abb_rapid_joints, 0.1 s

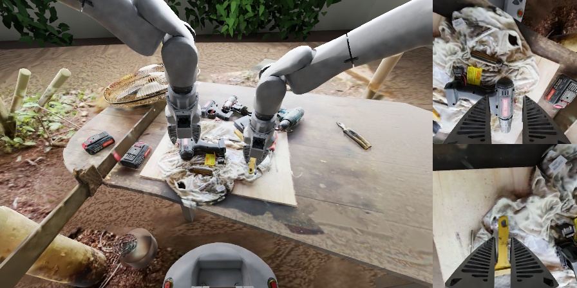R joints 66 -32 -137 -109 2 6 53, 480 -121 29, 11 -3 -99, 27 96 0, 30. L joints -82 27 141 -113 -4 -10 -54, 499 134 123, 22 12 -97, -16 98 8, 67. Base. Head 0 45. Camera 47 24 559, 70 0 -71, 0 -100 0
T_ROB_R: MoveAbsJ [66.1,-32.1,-136.5,-108.6,2.0,5.5,53.1], vmax, fine, tool0;
T_ROB_R: g_MoveTo 30.3;
T_ROB_L: MoveAbsJ [-82.2,27.5,140.6,-113.1,-4.5,-9.9,-54.4], vmax, fine, tool0;
T_ROB_L: g_MoveTo 67.4;
Set_base [0.0,0.0,0.0];
Set_head [0.0,45.5];

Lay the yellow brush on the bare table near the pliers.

T_ROB_R: g_MoveTo 19.7;
T_ROB_L: g_MoveTo 68.7;
Set_head [0.0,45.3];
